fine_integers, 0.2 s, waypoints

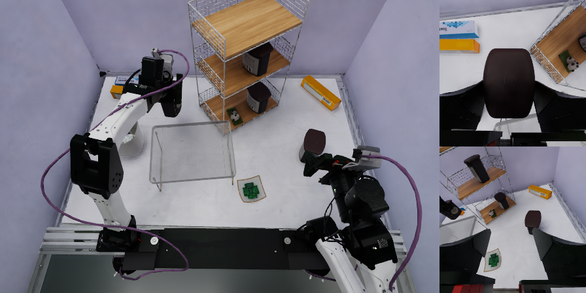R 182 -292 286, 100 2 -9, -1 -96 -27, 91. L 486 190 196, 75 -12 -65, -16 -99 0, 77. Camera -156 -10 940, 49 2 -87, 0 -100 -2
18169,-29229,28649,-21735,2750,-19735,9140,48622,18996,19585,27820,-2209,12858,7683

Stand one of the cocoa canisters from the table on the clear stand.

18169,-29250,28655,-21723,2769,-19758,9140,44434,17258,25806,27904,-654,13757,3618
